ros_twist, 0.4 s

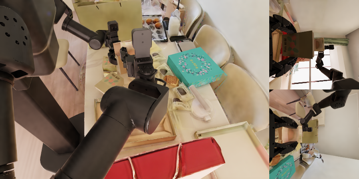R 311 -19 425, -2 96 -29, 100 2 -1, 47. L 291 59 294, 22 -95 23, -98 -22 4, 86. Camera 243 -513 838, 9 59 -80, 99 -15 0

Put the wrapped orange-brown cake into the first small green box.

right_twist: {linear: {x: -0.002, y: 0.035, z: -0.015}, angular: {x: 0.05, y: -0.01, z: 0.06}}
right_gripper: {position: 0.043}
left_twist: {linear: {x: 0.016, y: -0.041, z: 0.009}, angular: {x: -0.05, y: -0.04, z: -0.16}}
left_gripper: {position: 0.081}
